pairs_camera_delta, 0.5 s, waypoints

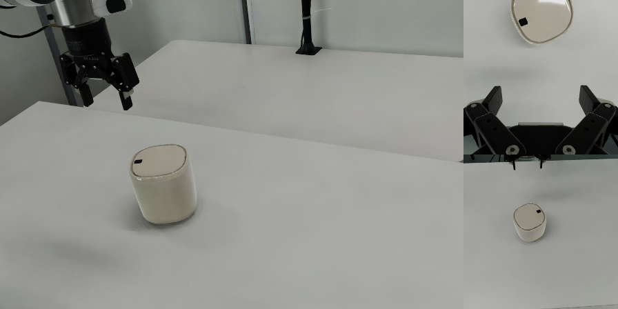R -231 -89 944, 14 84 53, 90 12 -43, 90. Camera 742, -13 -82 -55

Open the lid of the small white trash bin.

position x=+11 y=+9 z=+46 rotation rx=+3.0 ry=+15.5 rz=+10.3 grip=-55
